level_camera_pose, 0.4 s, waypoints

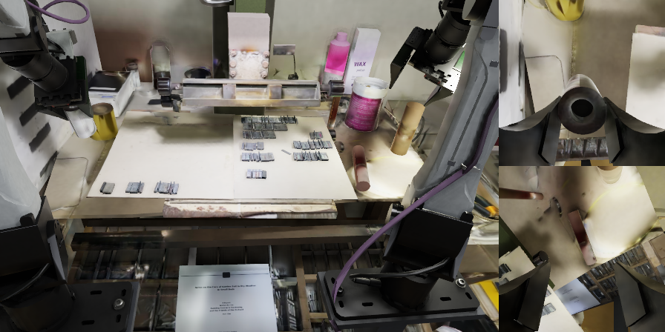R 361 313 688, 8 83 55, 83 24 -50, 76. L -340 379 648, 3 74 67, 99 -13 10, 45. Camera 544, 3 61 79, 100 -5 0
R590578422508583555583524450076 L415595412503574567599487510045

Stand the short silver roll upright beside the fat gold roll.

R604594433522578558591504459076 L410611428493579561599498514000
